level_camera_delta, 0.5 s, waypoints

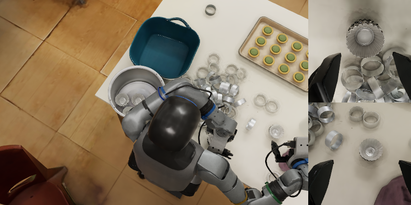R 457 1065 219, -5 62 78, 100 7 1, 82. L 230 1111 255, 0 100 3, -91 -1 41, 63. Camera 1183, 0 94 33, 100 0 0

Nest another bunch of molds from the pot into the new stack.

R500500500 L471422597498508498501
